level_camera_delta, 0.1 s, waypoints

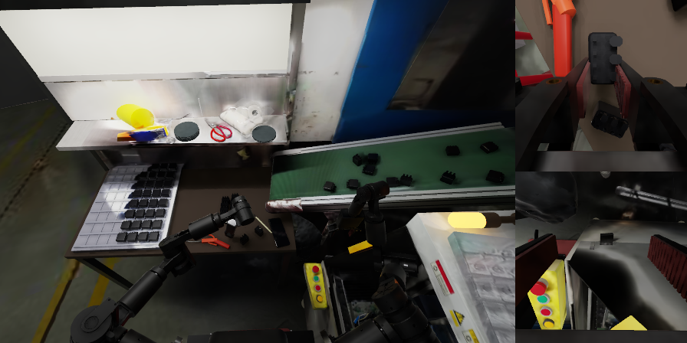R 390 1110 510, 0 100 0, 100 0 5, 86. L -153 1155 546, -19 98 8, 39 0 92, 21. Camera 1216, -1 77 64, 100 1 0

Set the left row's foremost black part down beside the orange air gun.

R500500500500500500500 L512528494500500500495
